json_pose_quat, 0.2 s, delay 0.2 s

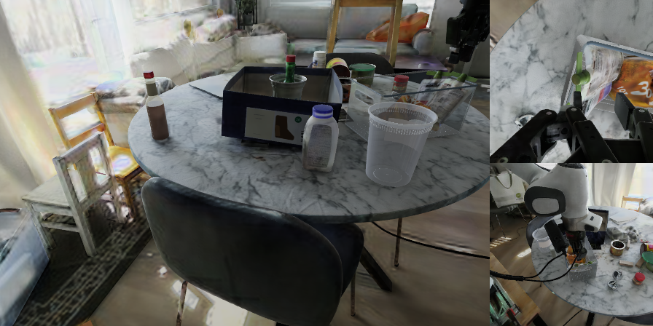R 387 -341 181, 2 1 -100, 42 91 1, 40. Camera 284 565 358, 57 -65 -51, -76 -64 -3
{"arm": {"position": [0.387, -0.341, 0.181], "rotation": [0.007, 0.216, 0.976, 0.005], "gripper": 0.040}}

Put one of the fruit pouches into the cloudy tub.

{"arm": {"position": [0.388, -0.359, 0.159], "rotation": [-0.003, 0.214, 0.977, 0.001]}}
